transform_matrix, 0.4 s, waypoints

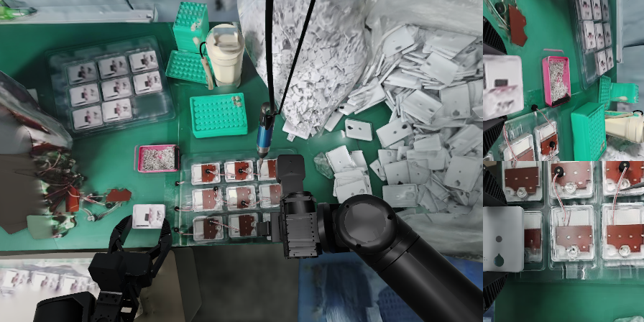R 440 -232 49, 1 1 -100, 4 -100 -1, 71. L 462 68 48, 85 -8 -52, -10 -100 1, 72. Camera 413 -138 755, 25 0 -97, 0 -100 0
right matrix: 0.999 0.039 0.006 0.440 0.039 -0.999 0.010 -0.232 0.006 -0.010 -1.000 0.049; gripper: 0.071
left matrix: 0.521 -0.095 0.848 0.462 -0.045 -0.995 -0.084 0.068 0.853 0.005 -0.523 0.048; gripper: 0.072

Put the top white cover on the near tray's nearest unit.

right matrix: 0.999 0.042 0.000 0.454 0.042 -0.999 0.009 -0.230 0.001 -0.009 -1.000 0.016; gripper: 0.066
left matrix: 0.531 -0.080 0.843 0.453 -0.040 -0.997 -0.069 0.068 0.846 0.002 -0.533 0.013; gripper: 0.067
